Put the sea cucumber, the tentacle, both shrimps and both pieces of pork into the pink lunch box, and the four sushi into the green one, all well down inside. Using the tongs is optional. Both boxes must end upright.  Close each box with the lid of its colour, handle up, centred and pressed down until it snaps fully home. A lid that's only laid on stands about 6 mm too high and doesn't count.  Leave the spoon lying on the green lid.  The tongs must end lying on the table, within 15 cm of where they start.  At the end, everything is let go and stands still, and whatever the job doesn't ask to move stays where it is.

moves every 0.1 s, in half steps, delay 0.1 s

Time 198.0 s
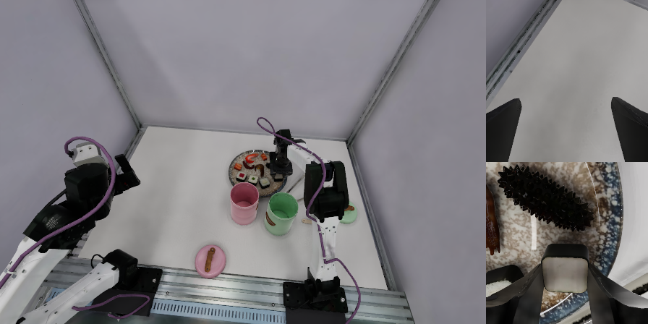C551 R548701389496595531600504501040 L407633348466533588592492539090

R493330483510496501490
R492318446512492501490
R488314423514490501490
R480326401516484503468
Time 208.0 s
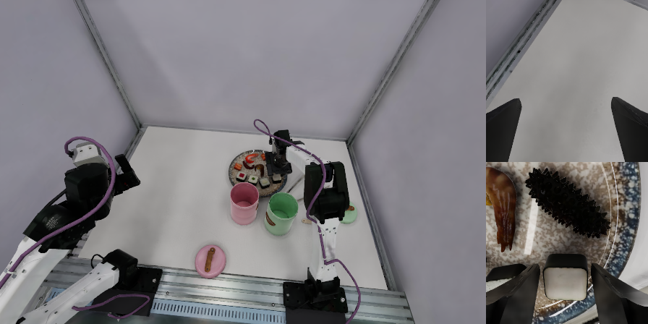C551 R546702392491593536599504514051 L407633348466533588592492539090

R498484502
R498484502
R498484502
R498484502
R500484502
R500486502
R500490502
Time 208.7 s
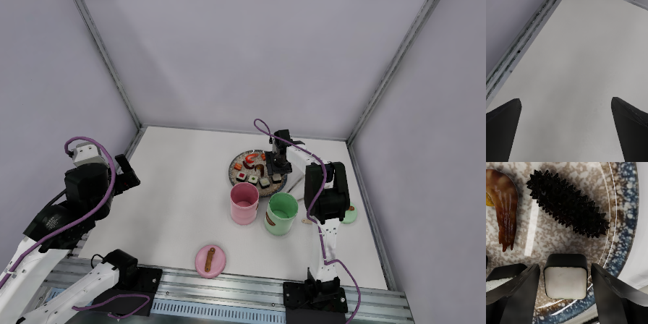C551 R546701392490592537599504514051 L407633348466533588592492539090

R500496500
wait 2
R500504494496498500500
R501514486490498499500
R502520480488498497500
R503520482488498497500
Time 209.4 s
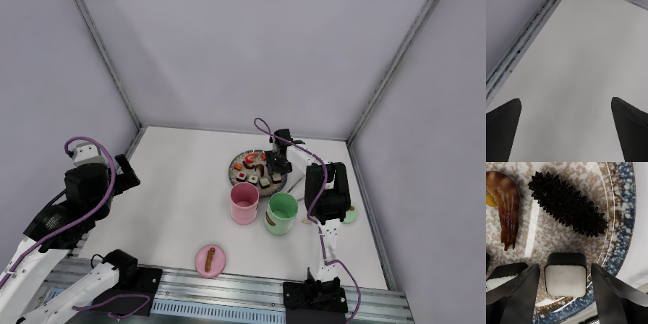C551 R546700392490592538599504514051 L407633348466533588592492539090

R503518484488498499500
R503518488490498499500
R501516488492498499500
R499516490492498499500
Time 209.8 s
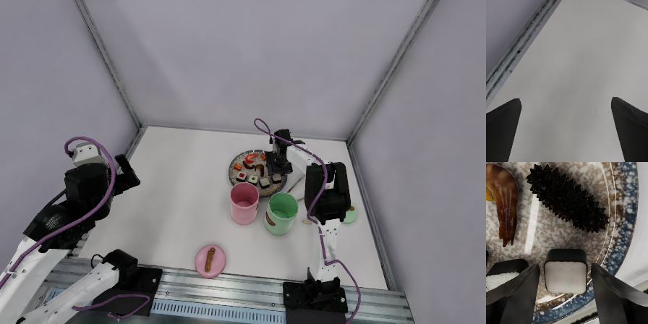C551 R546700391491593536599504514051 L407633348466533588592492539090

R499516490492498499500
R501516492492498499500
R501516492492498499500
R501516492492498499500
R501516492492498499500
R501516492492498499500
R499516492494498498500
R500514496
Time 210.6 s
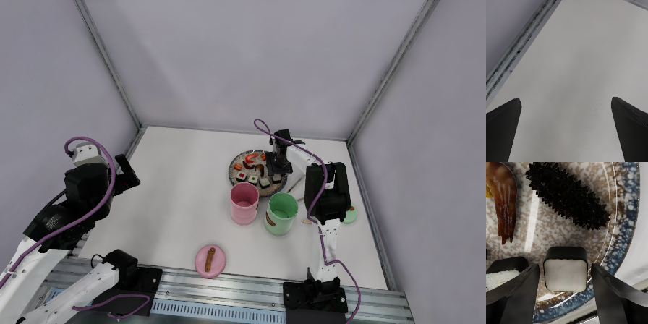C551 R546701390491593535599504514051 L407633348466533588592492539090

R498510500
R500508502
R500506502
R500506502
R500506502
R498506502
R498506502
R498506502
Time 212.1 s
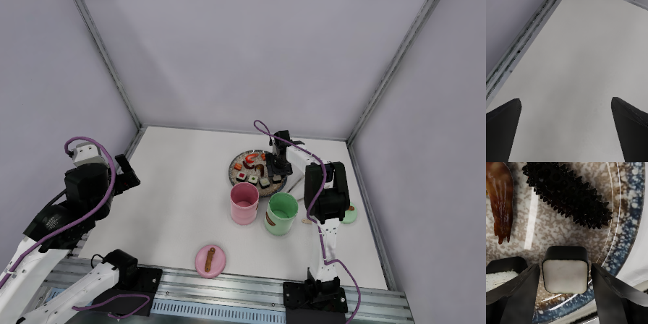C551 R546702389491594533599504514046 L407633348466533588592492539090

R500502504500500500460
R500500504500500500460
R498500502500500500460
R498500502500500500460
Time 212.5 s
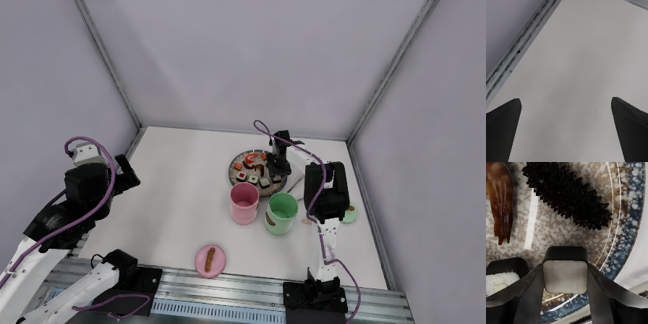C551 R546702390491594533599504514040 L407633348466533588592492539090

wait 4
R500488502
R500474502
R500440504
R500410506
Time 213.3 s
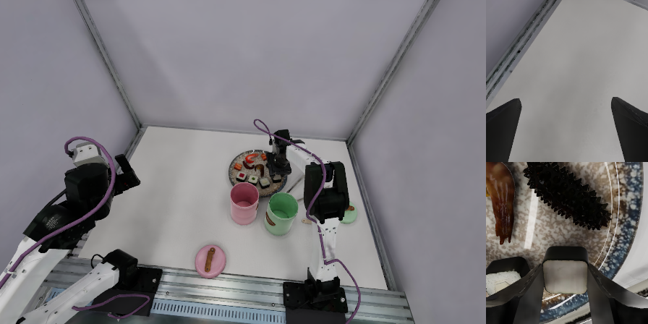C551 R546701390491594533599504514040 L407633348466533588592492539090

R499378486
R499358462502500500490
R500350420500500500490
R498334396506500502490
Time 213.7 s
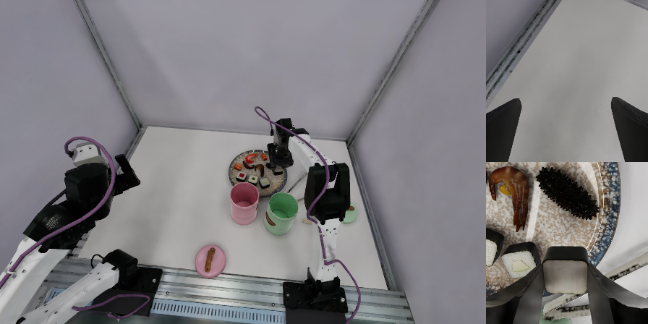C551 R546687390491594533599504514040 L407633348466533588592492539090

R493330380510498503490
R488344367512498505490
R488392342504494502490
R489432330498490500490
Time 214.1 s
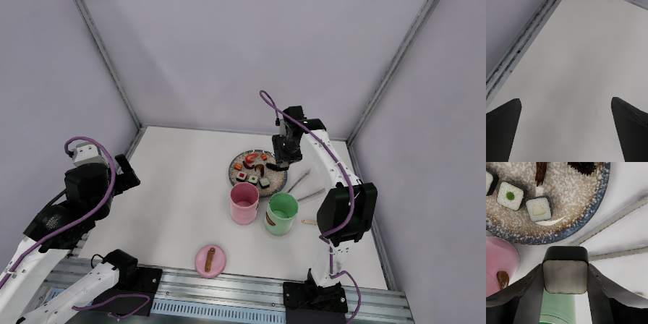C551 R546661376489590541599505516040 L407633348466533588592492539090

R491480334492486497490
R492508346490482495490
R496528374488482495490
R496538398488482495490
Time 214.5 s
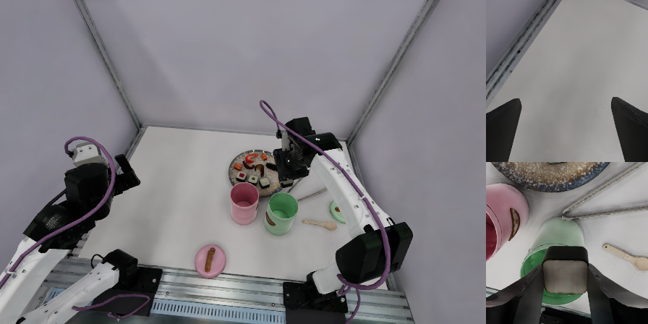C551 R544655352486591538597505524040 L407633348466533588592492539090

R499532432492486497490
R496526450494488496490
R496514470498492498490
R494510480500494500490
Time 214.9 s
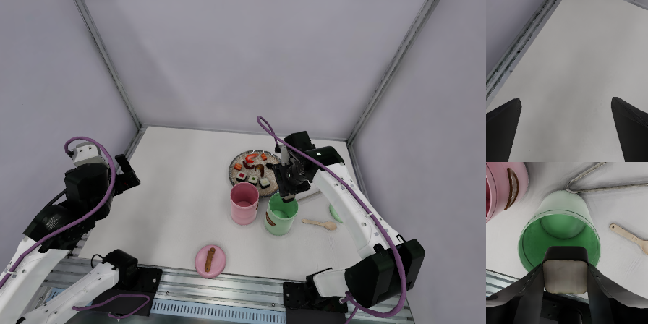C551 R545659343486593533596504528040 L407633348466533588592492539090

R495508484
R497506486
R495504488
R495504488
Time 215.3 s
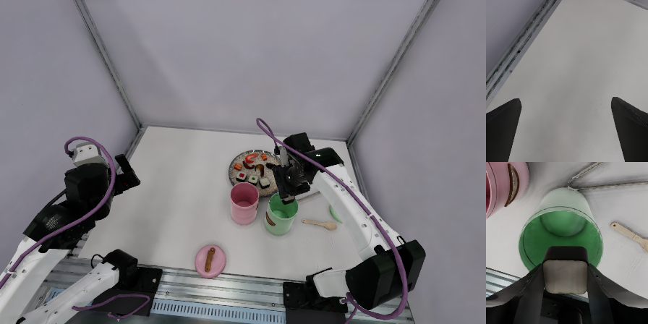C551 R544659342486593533596504528040 L407633348466533588592492539090

R495504488
R495504488
R495504488
R495504488
R495502490
R496500498
hold
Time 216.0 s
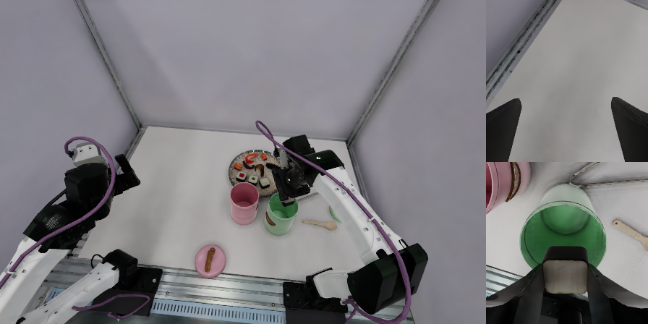C551 R544659340486593533596504529040 L407633348466533588592492539090

R498502504
R498502504
R498502504
R498502504
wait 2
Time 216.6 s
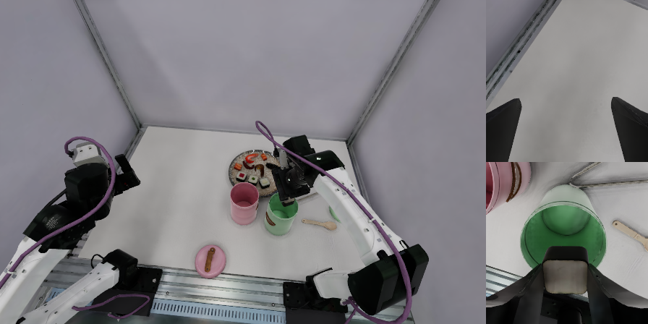C551 R544659340485593533595504530040 L407633348466533588592492539090

hold
hold
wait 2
R498512498
R498522496498498500490
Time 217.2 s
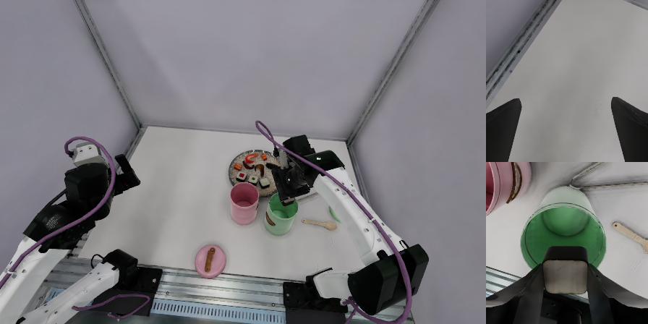C551 R544659341485593533595504530040 L407633348466533588592492539090

R496538496
R494544498
R494546502
R492544507506498502490
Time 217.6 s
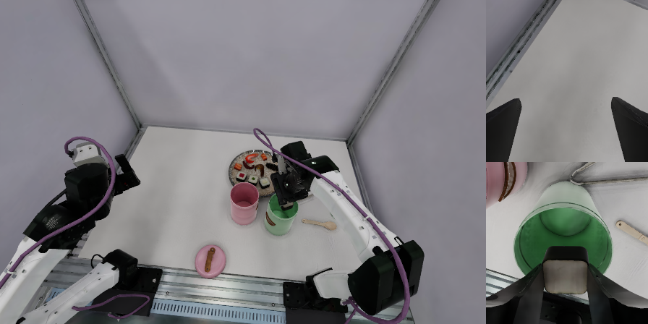C551 R544667339487594530595504530040 L407633348466533588592492539090

R493540511506498502490
R493540513506498504490
R493542513506498504490
R495544512
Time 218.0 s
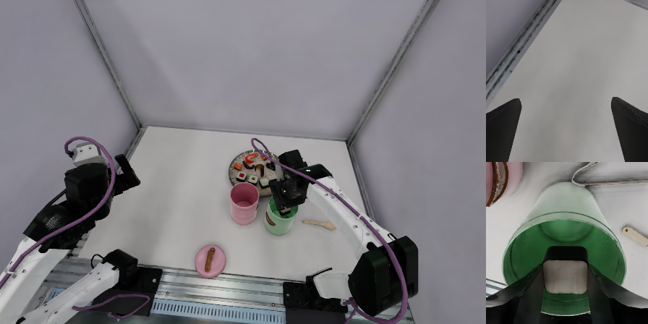C551 R544675339487595529595504531040 L407633348466533588592492539090

R495536512
R495526514
R495512514
R497506510
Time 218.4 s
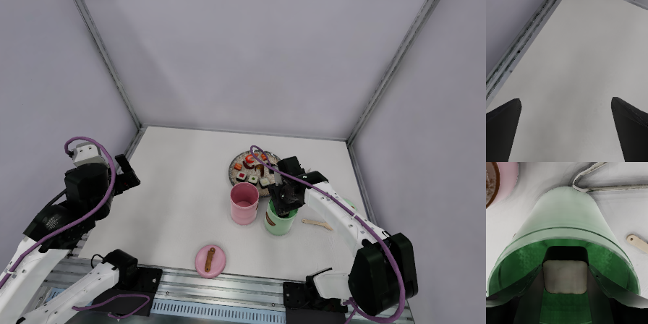C551 R544681339486594531595504532040 L407633348466533588592492539090

R499502508
R500502504
hold
hold
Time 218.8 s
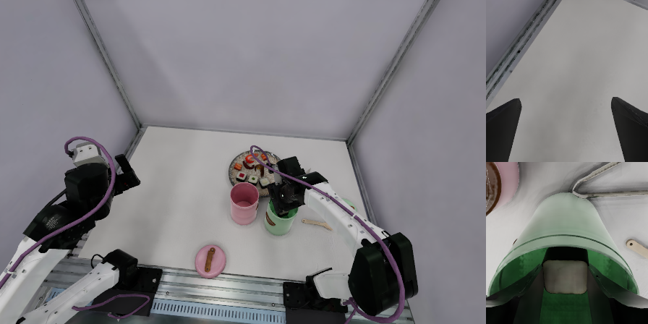C551 R543681340485594532595504532040 L407633348466533588592492539090

hold
hold
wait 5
R500500500500502498514
R500500500500502498508
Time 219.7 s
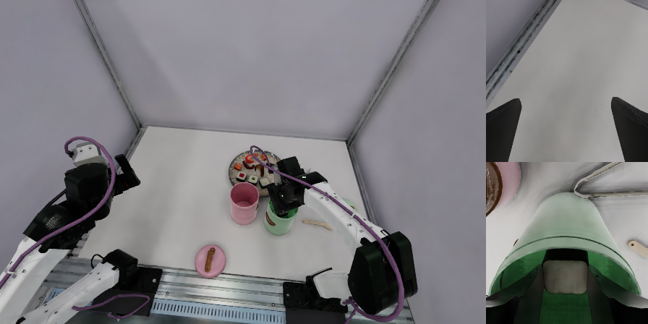C551 R543682340485594532595504532040 L407633348466533588592492539090

R500500500500502498508
hold
hold
hold
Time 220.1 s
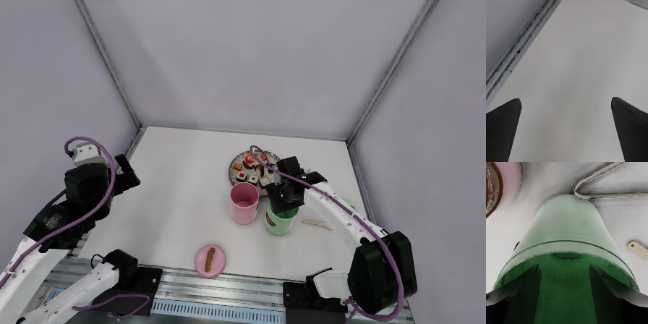C551 R543682341485594532595504532048 L407633348466533588592492539090

hold
R502486502
R500472504
R499436510
R495404516
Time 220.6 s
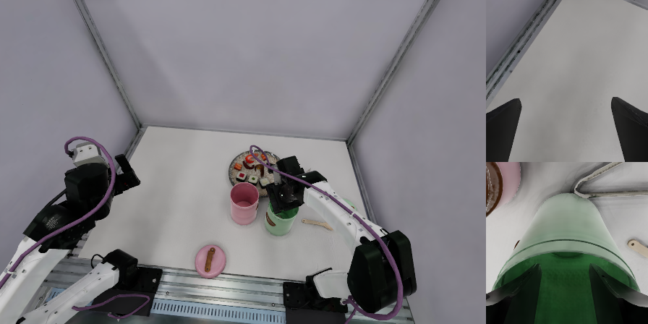C551 R543681341485594531595504532048 L407633348466533588592492539090

R492386531
R493386535
R487422565494502498500
R483452592492502499500
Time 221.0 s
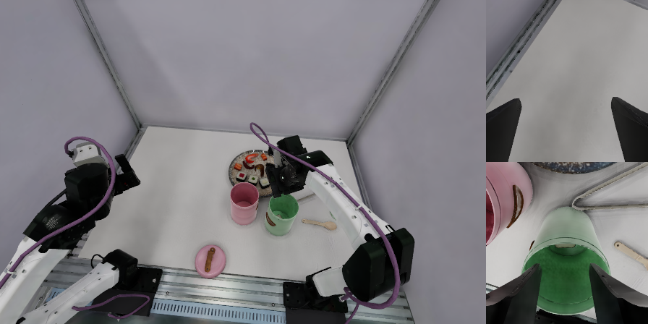C551 R540663349484592535595504532048 L407633348466533588592492539090

R473496620492494499500
R464524633494486498500
R446550629496466498500
R427562618496448500500
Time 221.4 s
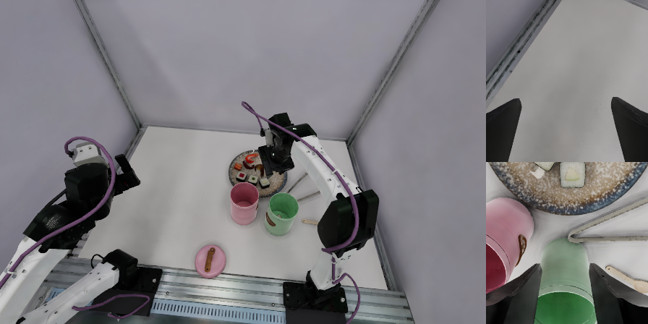C551 R535664369485594531594504533048 L407633348466533588592492539090

R405574598498428502500
R390582581498412504500
R384580551500406504500
R382572535502404506500
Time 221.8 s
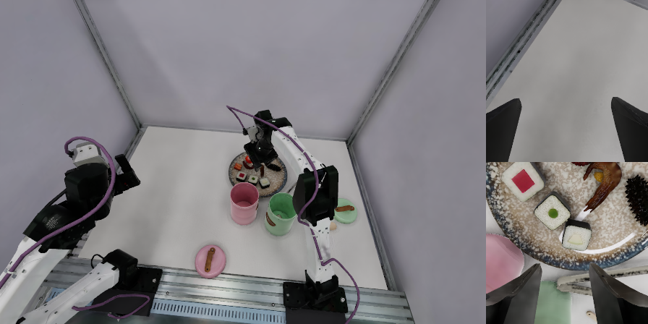C551 R523679388479595523581504558048 L407633348466533588592492539090

R405552517502416506500
R425534510505426508500
R448516502505446508500
R462508497504458506500
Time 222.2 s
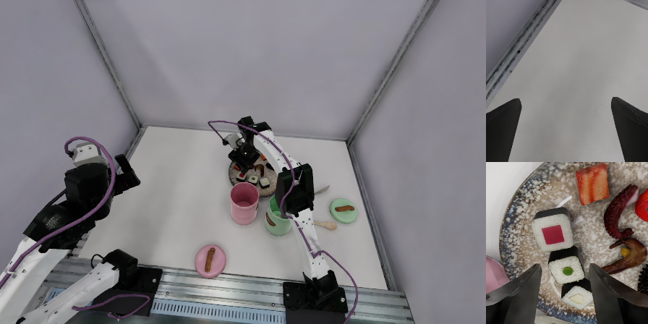C551 R509691394472595513554504584048 L407633348466533588592492539090

R472496496502472506500
R476490496502480506500
R479490494500486506500
R483490491498490506500
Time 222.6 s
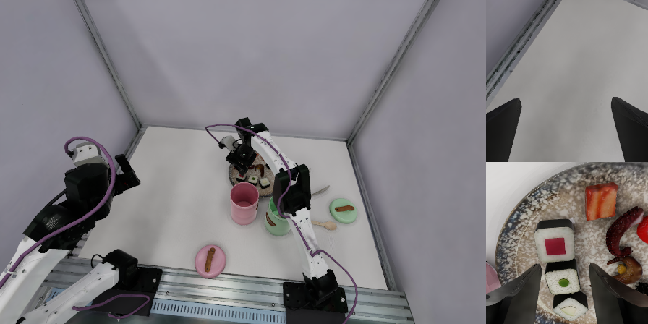C551 R507692395470595512545503589048 L407633348466533588592492539090

R483490491498492506500
R483490491498492506500
R483490491498492506500
R483490491498492506500
R483490491498492506500
R485490491498492506500
R485490491498492506500
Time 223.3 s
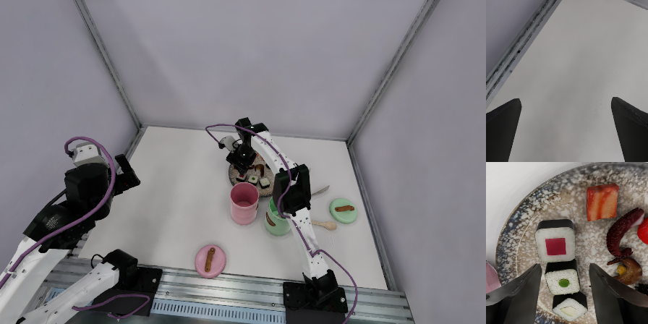C551 R506692395470595511544503590048 L407633348466533588592492539090

R485490493498494504500
R487490493500494504500
R488490495
R489494493
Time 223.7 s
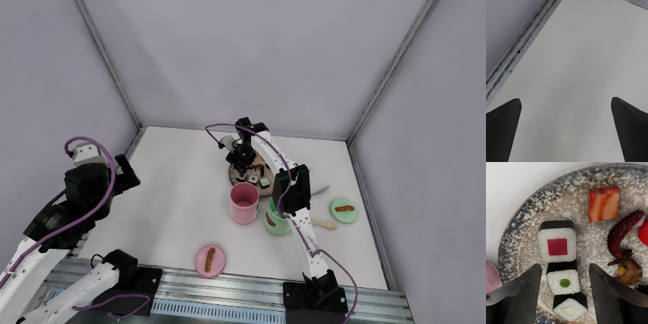C551 R506692395469594511543504590048 L407633348466533588592492539090

R489494493
R489494493
R489494493
R489494493
R489494493
R489494493
R489494493
R490494495
R494496494
R498496496
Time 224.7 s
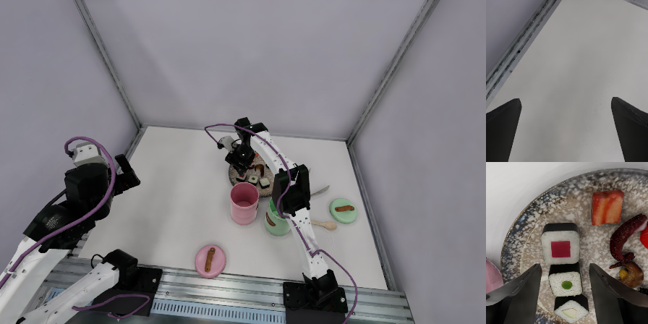C551 R505692394468594510542504591048 L407633348466533588592492539090

R500496498
R500492502
R500490502
R500490502
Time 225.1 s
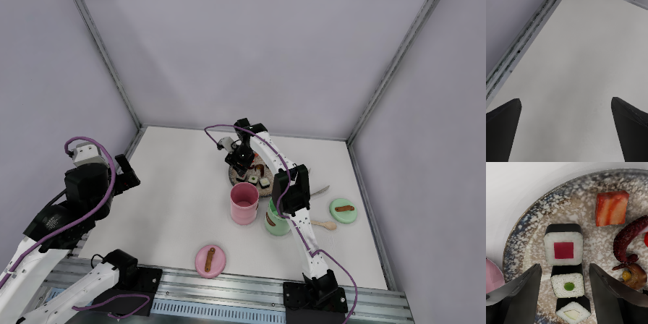C551 R504693394468594509541505591048 L407633348466533588592492539090

R498498502502500500509
R498504500502500500509
R496520500502498502507
R494534498
R494536502
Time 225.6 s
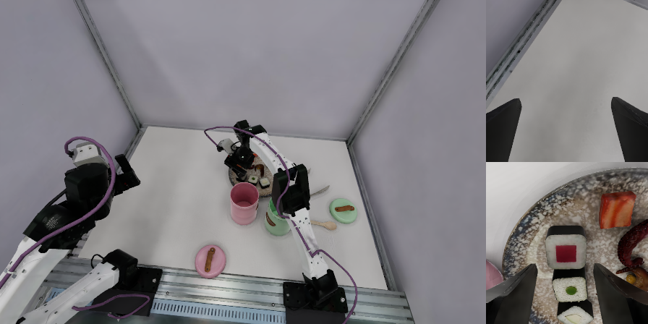C551 R504696392468595507541507591056 L407633348466533588592492539090

R491526513508500503500
R489508519512500505500
R490496521513500507500
R493492517510500505500
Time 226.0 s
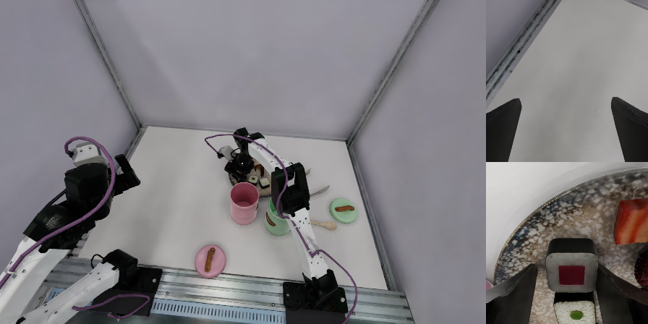C551 R504704391469595505540508591056 L407633348466533588592492539090

R495488512508500503500
R495486512508500503500
R497486510506500504500
R497486508506500502500
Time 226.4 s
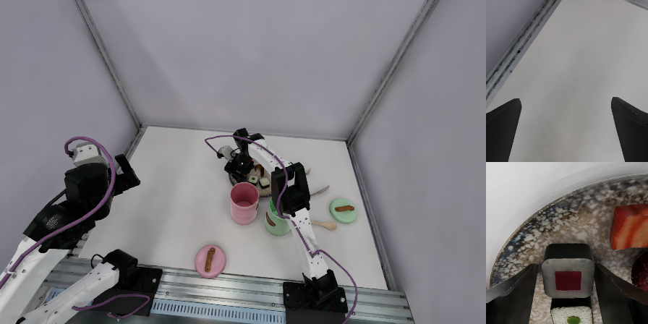C551 R504705392468595507540507591056 L407633348466533588592492539090

R499486508
R498488506
R498486506
R498488506
R498486506
R498486506
R498486506
R498486506
R498486506
R498486506
R498486506
R498486506
R498486506
R498486506
R498488504
R500488504
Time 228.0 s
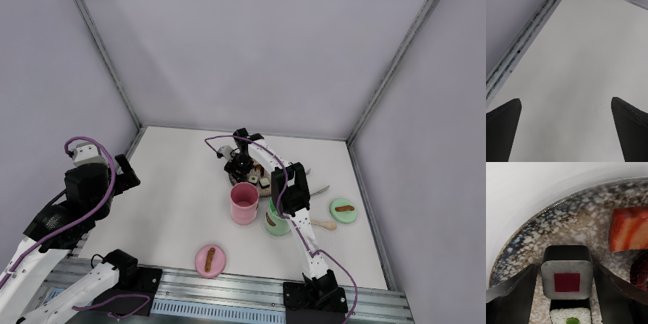C551 R503705393468594508540506592056 L407633348466533588592492539090

R502488504
R502488504
R502488504
R502488504
R502488502502500502460
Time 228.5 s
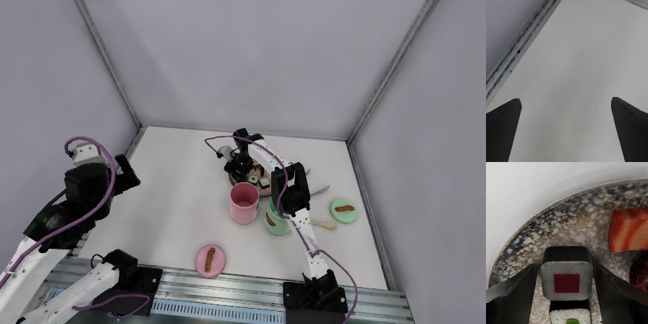C551 R503705393468594508540506592056 L407633348466533588592492539090

R502488504502500502460
R502488504502500502460
R500490504502500502460
R500490504502502502460
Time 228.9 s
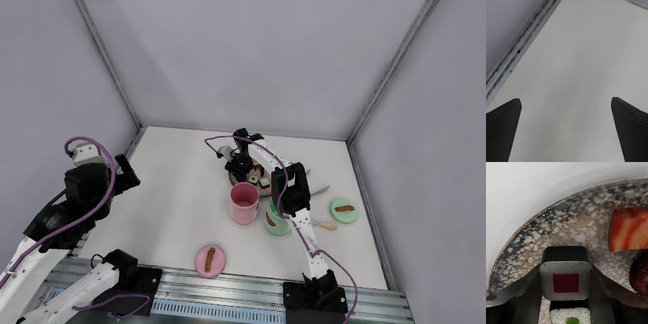C551 R503704393468594508539506592041 L407633348466533588592492539090

R500490504502502502460
R500490504
R500490502
R502490502
R500490502
R500492504
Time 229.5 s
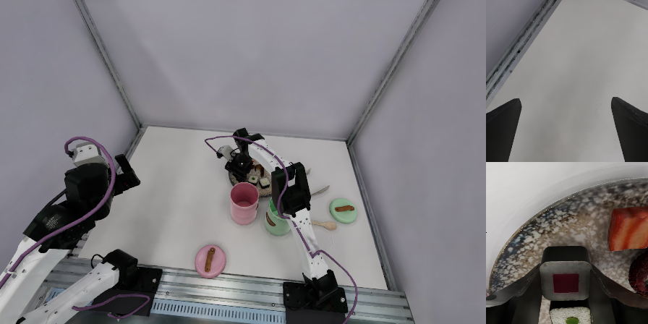C551 R503704393467594509539505592041 L407633348466533588592492539090

R500492504
R500494504
R500494504
R500494504
R500494504
R500494504
R500494504
R500494504
R500494504
R500494504
R500494504
R500494504
R500494504
R500494504
R500494504
R500494504
R500494502
R500494502
R500494502
R500494502
R500482504
R500472504
R500446506
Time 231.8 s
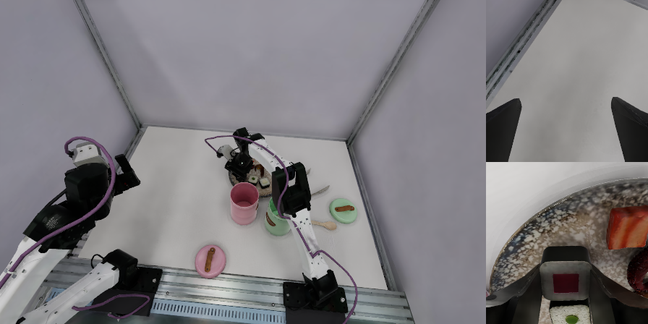C551 R503703393467594510539505592041 L407633348466533588592492539090

R502428502
R521400488496512498490
R540392471490526497490
R578398442481548493490
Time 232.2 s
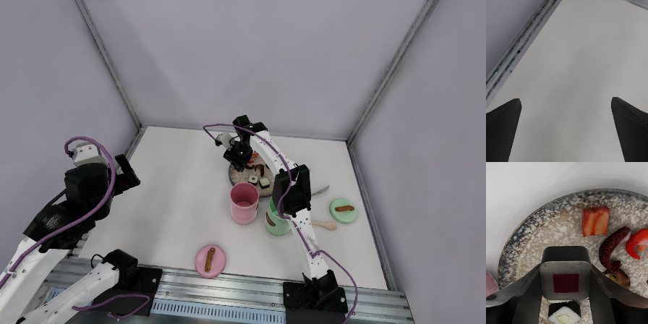C551 R502687397464592516541500591041 L407633348466533588592492539090

R603388430483568493490
R626386418487582493490
R633394409491588493490
R622426394491582493490
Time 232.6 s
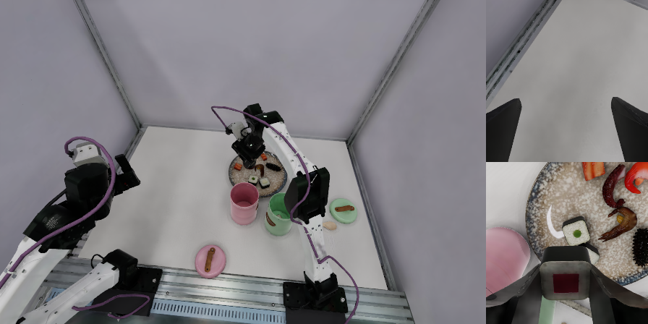C551 R515667385468592522564504577041 L407633348466533588592492539090

R607458381489574493490
R594488368487562493490
R586496367492554495490
R576512372496546496490
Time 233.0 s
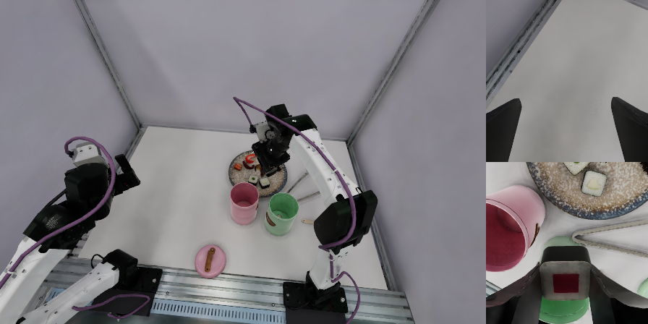C551 R531654363476593528585506553041 L407633348466533588592492539090

R569522380498542496490
R554546416500534496490
R538566449498526494490
R523584486498520494490
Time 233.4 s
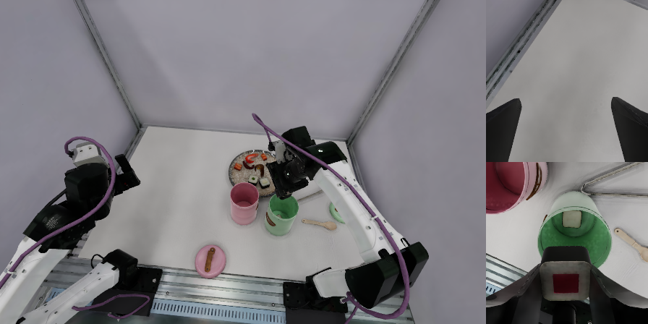C551 R541653340479592533592507539041 L407633348466533588592492539090

R515590509495514492490
R510588521495510492490
R508582525495508492490
R508582525493508492490
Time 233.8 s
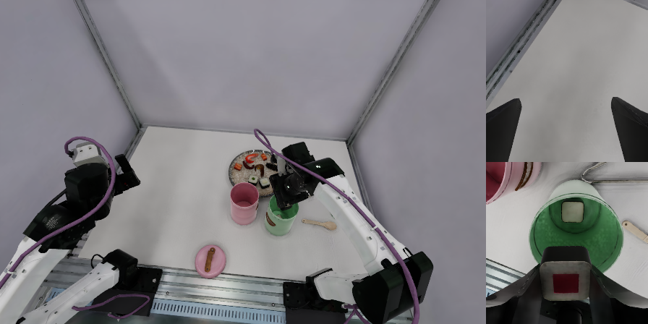C551 R542663337481593532593507536041 L407633348466533588592492539090

R508584521491508491490
R508590519489508489490
R507594517487506489490
R509584515487506489490
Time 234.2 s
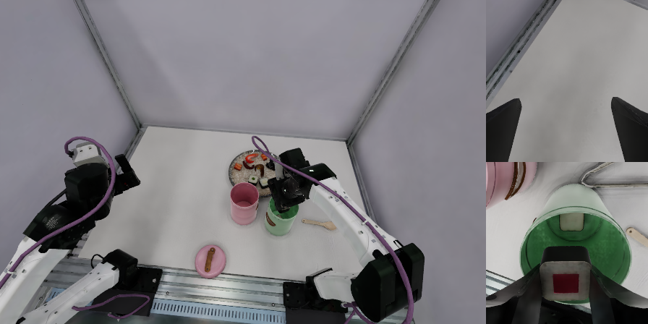C551 R542670338482593530594507535041 L407633348466533588592492539090

R509572513489506489490
R511554511491506491490
R513542509493506490490
R512538505493506490490
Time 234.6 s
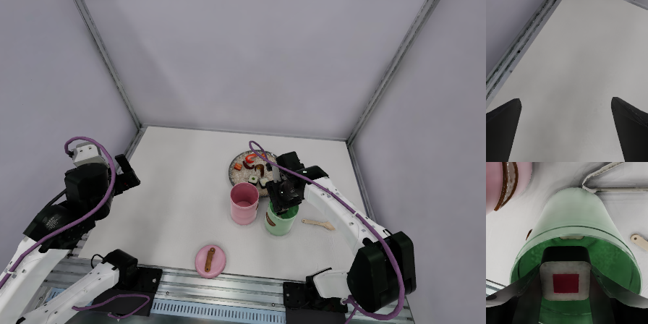C551 R541677339483594528594507534041 L407633348466533588592492539090

R514538503491506491490
R514538501491506491490
R514538499489506491490
R514538499489506491490
